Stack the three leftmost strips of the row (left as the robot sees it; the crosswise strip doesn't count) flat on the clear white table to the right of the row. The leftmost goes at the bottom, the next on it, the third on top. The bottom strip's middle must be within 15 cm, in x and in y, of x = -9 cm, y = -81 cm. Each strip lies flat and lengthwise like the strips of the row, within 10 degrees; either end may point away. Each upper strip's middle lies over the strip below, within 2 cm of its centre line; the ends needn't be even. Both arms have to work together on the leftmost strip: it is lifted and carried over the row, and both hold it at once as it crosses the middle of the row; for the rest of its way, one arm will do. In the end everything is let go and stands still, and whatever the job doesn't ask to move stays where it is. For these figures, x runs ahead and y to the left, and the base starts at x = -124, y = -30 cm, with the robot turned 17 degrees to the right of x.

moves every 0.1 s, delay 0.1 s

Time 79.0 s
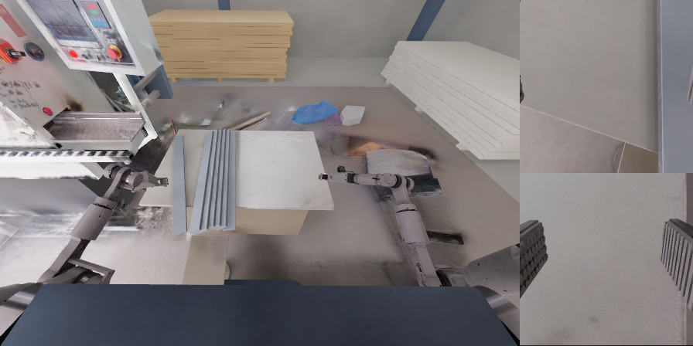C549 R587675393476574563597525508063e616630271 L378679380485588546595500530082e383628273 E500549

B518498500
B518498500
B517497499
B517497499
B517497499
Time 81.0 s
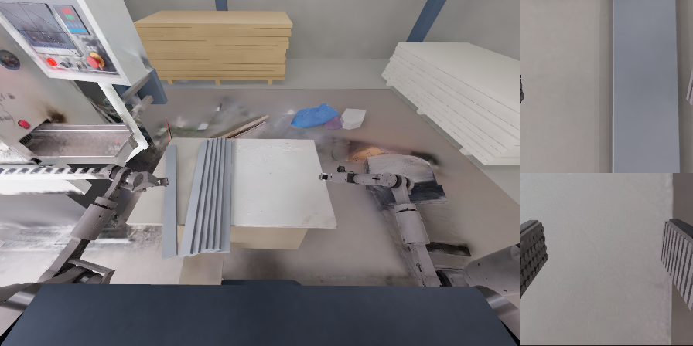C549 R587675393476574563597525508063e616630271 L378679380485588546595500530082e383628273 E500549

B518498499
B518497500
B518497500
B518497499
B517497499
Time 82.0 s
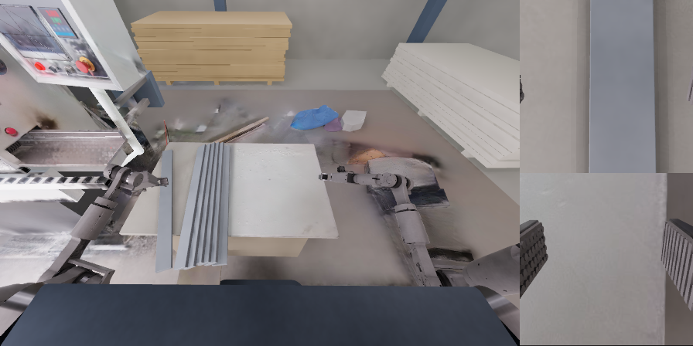C549 R587675393476574563597525508063e616630270 L378679380485588546595500530082e383628273 E500549

B518497500
B517498500
B512498499
B507499499
hold
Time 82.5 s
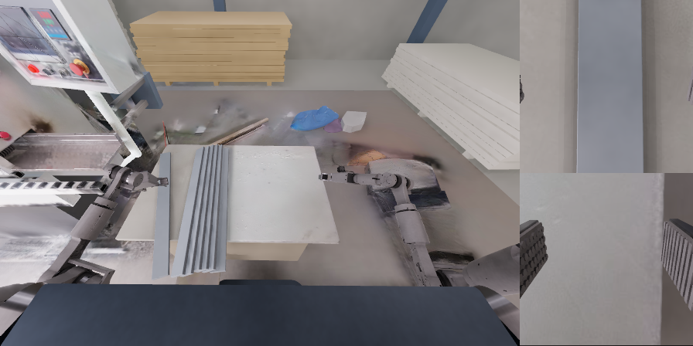C549 R587675393476574563597525508063e616630270 L378679380485588546595500530082e383628273 E500549

hold
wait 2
R489498497499499501494 L501507499
R479497495498499503494 L502515498
R464495492497498505495 L502525496
R451493489496496507500 L502532494
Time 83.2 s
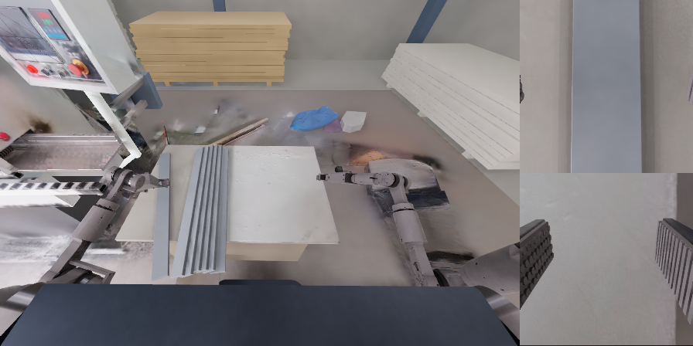C549 R579674391472575560596528508056e613631272 L378684381485587547595500530082e383628271 E500549

R442490488496495509500 L501530494e497500492
R439490487495496509500e487498508 L501526496e494499495
R438490486495496509500e490498510 L501519497
R439490486495495509500 L499513498
R438491486495495510500 L499509500
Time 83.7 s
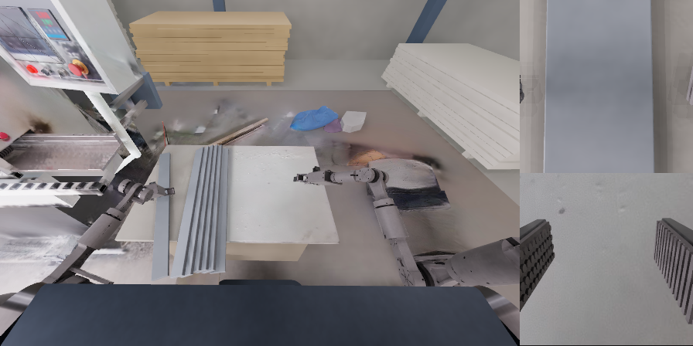C549 R550670385456574551589544513056e605630275 L380696379486588546595500530082e383629268 E500549

R438491485495495510500 L500508500
R438491483495496509500e491496511 L500504499500500500460
R438490482495496509500e497496512 L500501499500500500460e492497501
R442492478495494508500 L500500500500500500460e491497502
R442492477495495509500 L499500500500500500460
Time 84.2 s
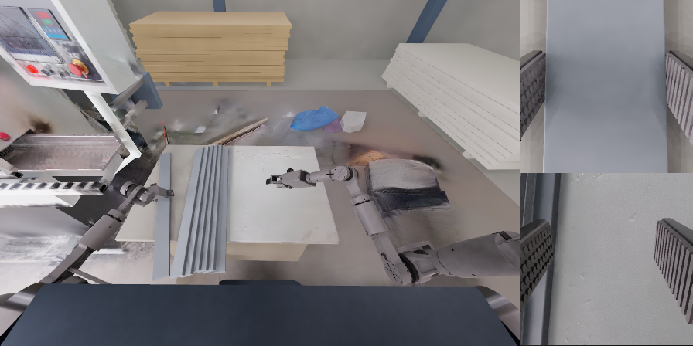C549 R513664375438569538577561515056e595629279 L380699379486588546595500530060e382629268 E500549

R441492474495496509500e487497503 L499500500500500500460
R442492471495496508500e493497505 L500500500499500500460
R444494469496495508500 L494495499
R445494468495495508500 L489490497
R446494465495496508500e487497499 L491478497
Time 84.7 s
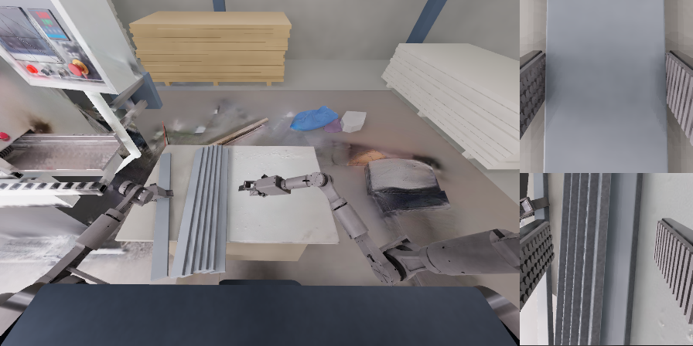C549 R482661359425560527565575514056e586627279 L378698377486588544595500530060e380628269 E500549

R447494464495496508500e492498500 L496466499
R449496461496495507500 L501458503501501499490
R450496461496496507500 L504455505
R450495459495496508500e489497499 L512458509503502493490
R450495459495497508500e498495513 L521462512505503488490e489495508
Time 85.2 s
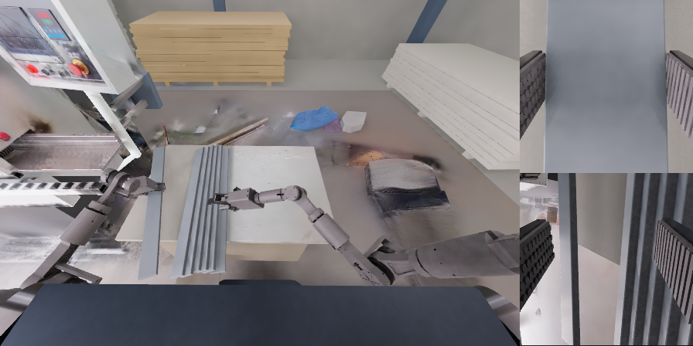C549 R452657338414549516551586511056e577625278 L380678377492589545595494529060e376626271 E500549

R452498459496496506500 L522467512505504487490
R451496460496495507500 L524472512504504486490
R455496463496496507500e491484531 L522476511504504487490
R461497467497496505500e490480537 L522477511504503487490
R472499477499497503500 L515483508502502491490
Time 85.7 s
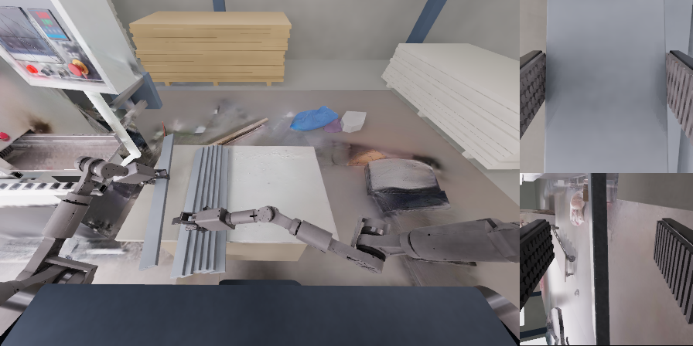C549 R429655320408539508539592506056e574621286 L391664382515585551593470522060e373625273 E500549

R482500486500498502500 L510488506502501494490
R492499493 L505494503501501497490
R499500498 L501498501
hold
hold
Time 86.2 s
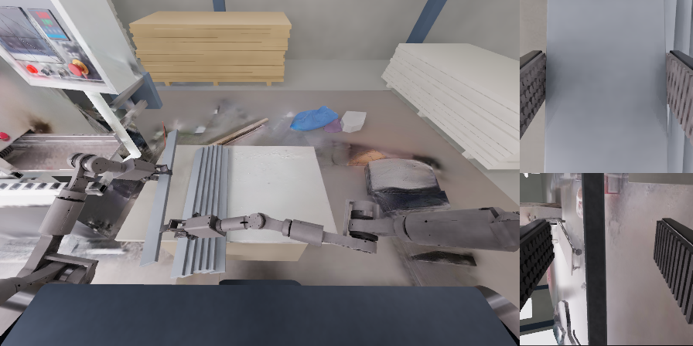C549 R423656315407537505537593506056e571615294 L395660384522582552591463519060e373624275 E500549

hold
R499499500 L508496502
R498497500 L515493503
R498496500e500493511 L522490505
R498496500e500491514 L526489506
R500498500501499499481 L523490506
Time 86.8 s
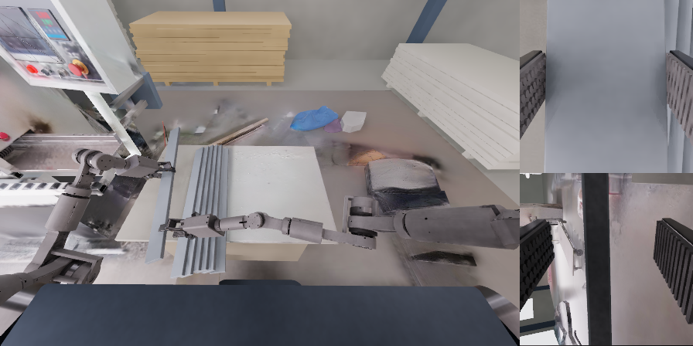C549 R422654315407536505537593506056e571614296 L401657386522582553591464520060e375624278 E500549

R500499500500500499481 L517493504
R500500500500500500460 L508496502
R500500500501500500468 L502498501
R500500500500500500478
R499499499500500500486
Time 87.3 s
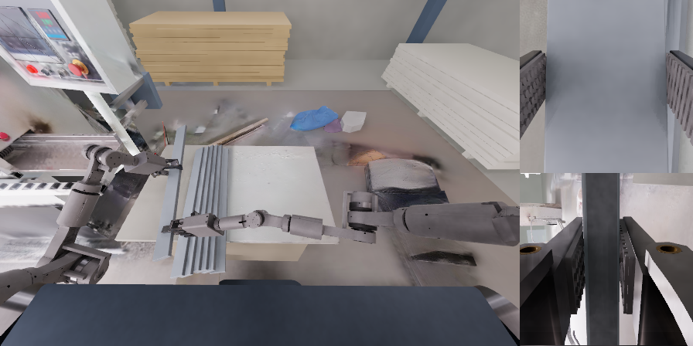C549 R422653315407537505537593507015e571613299 L408655387523582552591463519060e379624282 E500549

R499500500500500500486
R500500500500500500486
R510503499500501502490 L510502499500500501490
R519505498500501503490 L521504499500501503490
R532509497499502504490 L537508498499502505490
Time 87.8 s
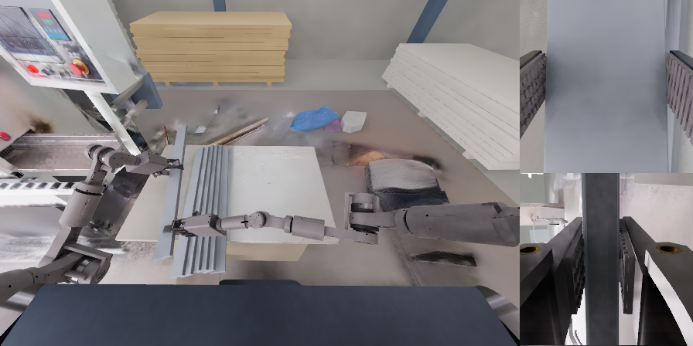C549 R426654315406535506535593506015e576616295 L412655387521583552592465518060e383625283 E500549

R542510496499502506490 L548509497499502506490
R547513496498502506490 L553509497499503506490
R548514496499503506490 L555510496499503506490
R548513496499503506490 L556509496499504506490e524496515
R548512496498503507490 L556509496499504507490e521493519
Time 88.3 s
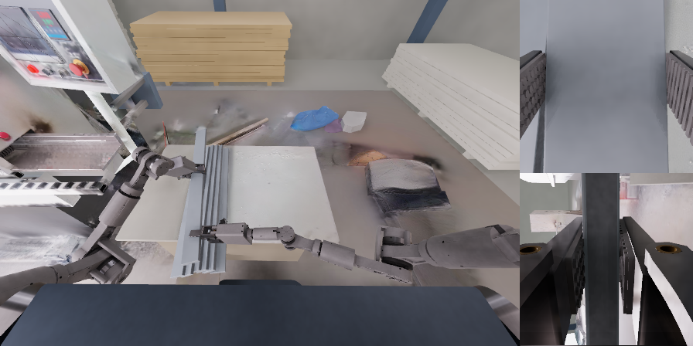C549 R450659312403523509524597503015e595628276 L438661385513586550596477516060e399625287 E500549

R548512496498504507490 L554509497499503507490
R548513496499504506490 L554509497499503507490
R546512496499502506490e524502469 L552509497499503506490e527488521
R544511497499502505490e523500476 L550507498499503506490e523485524
R539511497499502504540 L543506499500502506490
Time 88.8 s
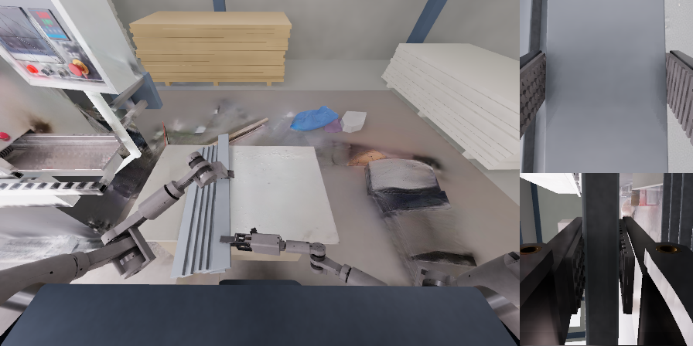C549 R473664310402512513512599500015e607632255 L464666383505588548598488512060e412621296 E500549

R536510497500501503540 L540505499500502504490
R533509498499501503540 L536507497499502503490e521486516
R531509498499501503530 L534506498500501503490e518484518
R541507500499501501516 L532505499501501504490
R551506500500500500508 L533504499500501504490
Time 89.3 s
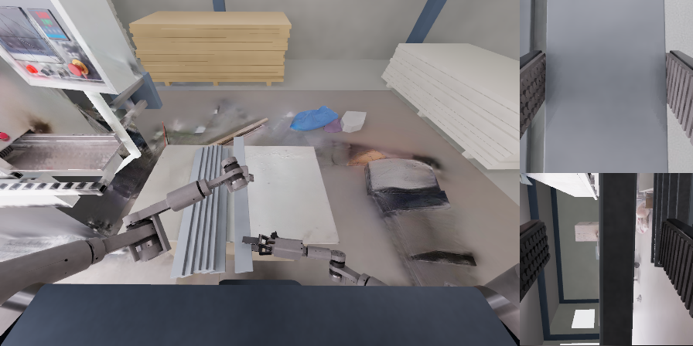C549 R492667309401504514505600500063e617631248 L483670382499588547599496511060e424614304 E500549

R558506500 L531514498499501503490e523484511
R561504502 L527523498500501502490e515481516
R562499503 L513535501
R562495504 L504544502
R555493504e529487492 L499542499
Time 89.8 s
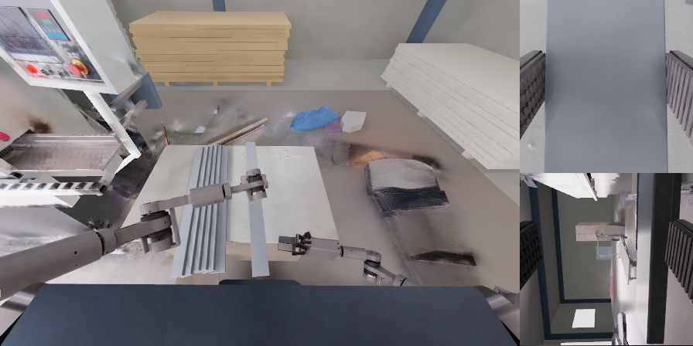C549 R527667310401504514504600501067e637625245 L497686381497588547600498509060e435608307 E500549

R547493504e523488492 L498534500
R532494504 L499522500
R521497502 L498512501
R510499501 L500508501
R502501500 L500507500
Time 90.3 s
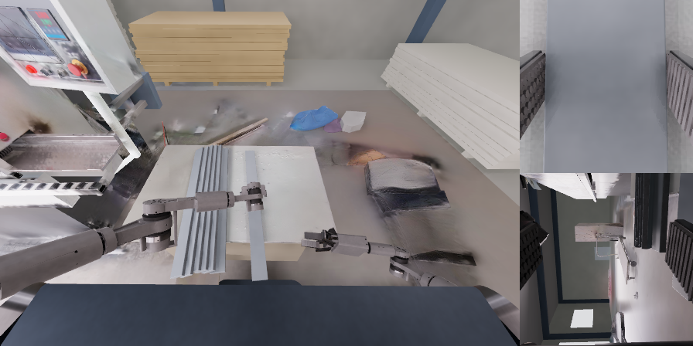C549 R543664312401505515505600501067e647621243 L496698381496588546600499509060e437606308 E500549

L500504500500500501521
L499501500500500501521
L500500501500500500520
L500501500500500500510e498497505
Le498497505
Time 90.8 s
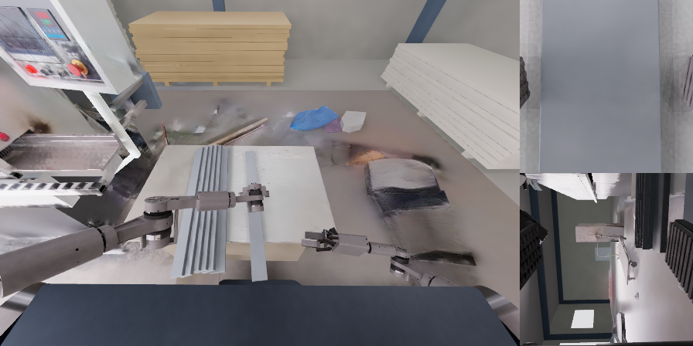C549 R543664312401505515505600501067e647620243 L497699381496588547600500509079e438605309 E500549

hold
hold
hold
hold
hold
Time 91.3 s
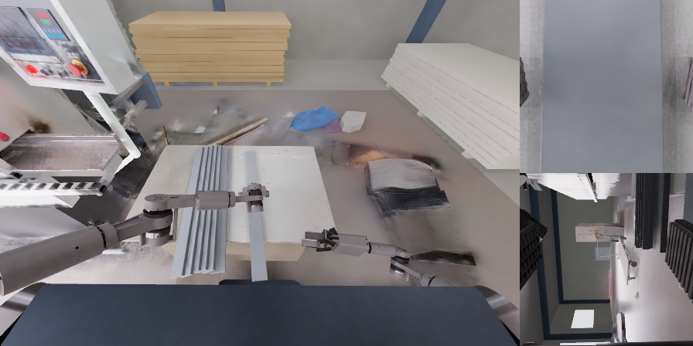C549 R543664312401505515505600501067e647620243 L497699381496588547600500509079e438604310 E500549

hold
hold
L500489500
L500479500
L496465501
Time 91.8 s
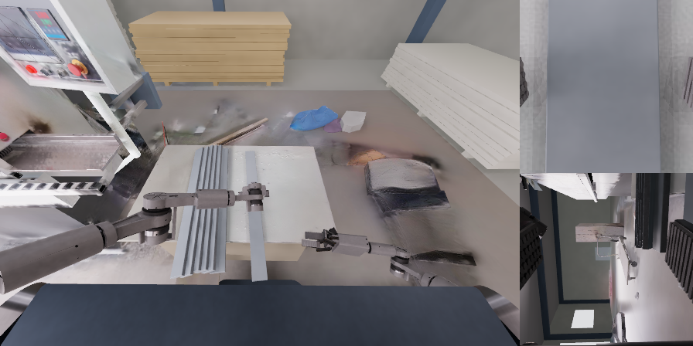C549 R543664312401505515505600501067e647620243 L497695380496588547600500509079e432603313 E500549

L491453501500500498500
L472461501501500494500e443493523
L451473502501500492500e424500516
L436489502501500493500
L435498500501499492500
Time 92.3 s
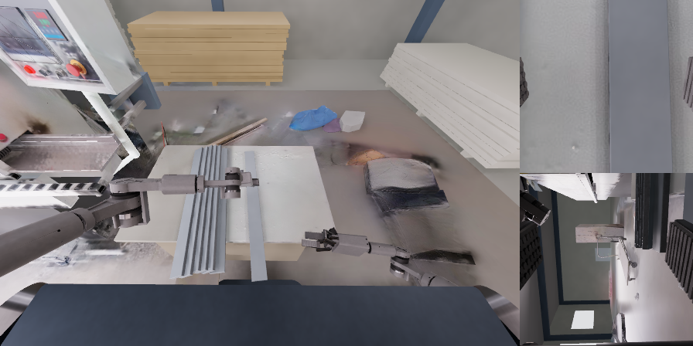C549 R543664312401505515505600501067e647620243 L479675382506587549599488508079e405602318 E500549

L434502498500499492500
L434501499500499492500
L433501498500499492500e428502463
L433501498501499492500e433499458
L433502498500498491500
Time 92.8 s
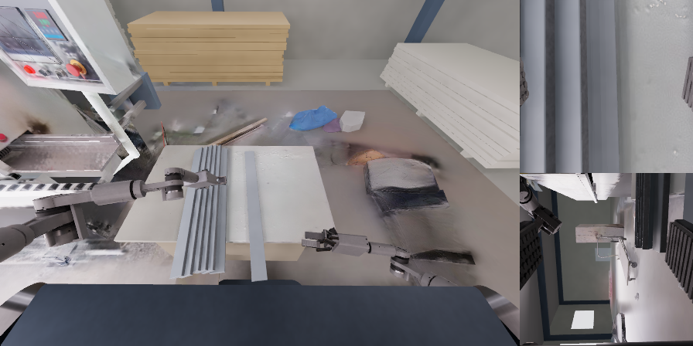C549 R543664312401505515505600501067e647620243 L449675382519585550596474508079e369602307 E500549

L433501498500499492500
L433501498501499492500
L434502497500499492500
L443510498500499493500e468482469
L453517500500499494500e481489477
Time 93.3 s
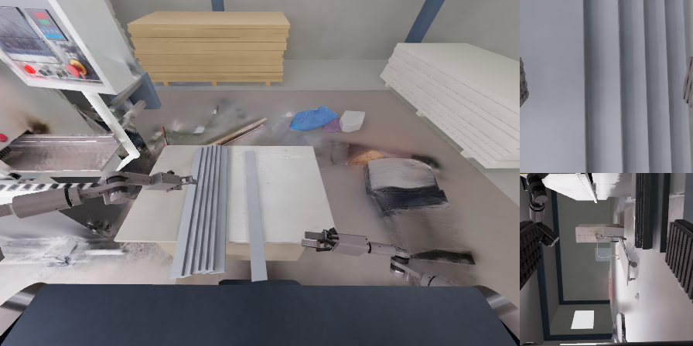C549 R543664312401505515505600501067e647620243 L413675383534579552590457507079e340593288 E500549

L479520499499498497500
L501518500
L507510499
L503502499
hold
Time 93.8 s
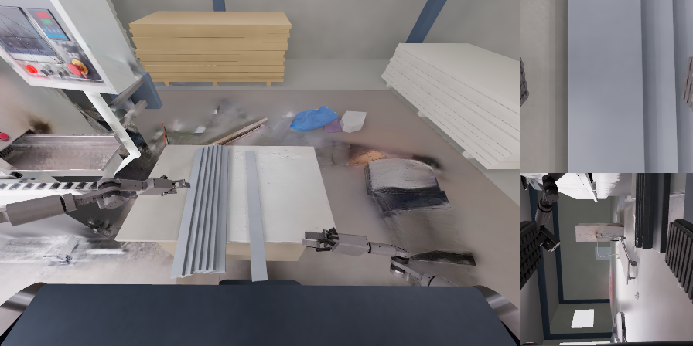C549 R543664312401505515505600501067e647620243 L410683382536578551588454508079e339594284 E500549

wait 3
L503508500
L506516500501499500500
L510520500
L512523499
L509517500
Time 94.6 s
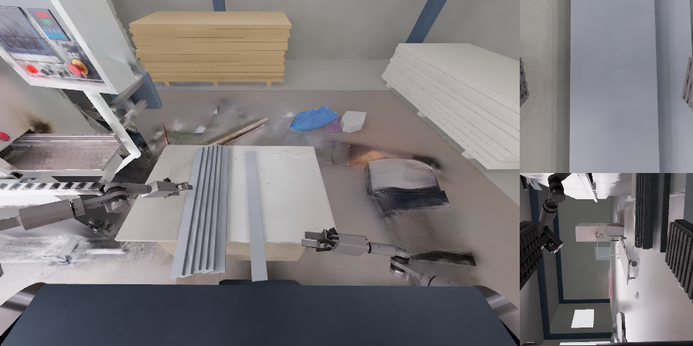C549 R543664312401505515505600501067e647620243 L412689382535578552589454508079e342598283 E500549

L508511500
L506508500
L505507500
L502504500500500500460
L500501500500500500460
